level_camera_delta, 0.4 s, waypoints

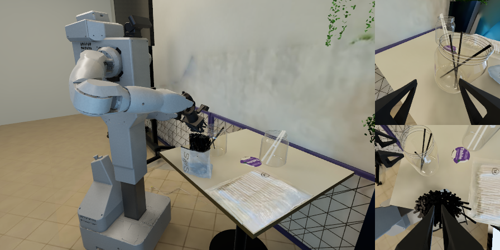R 62 439 1115, 37 85 37, 66 4 -75, 15. L 113 541 1413, 86 39 -32, -35 0 -94, 89. Camera 675, 0 34 94, 100 0 0

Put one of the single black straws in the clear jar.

R463510409498517502501
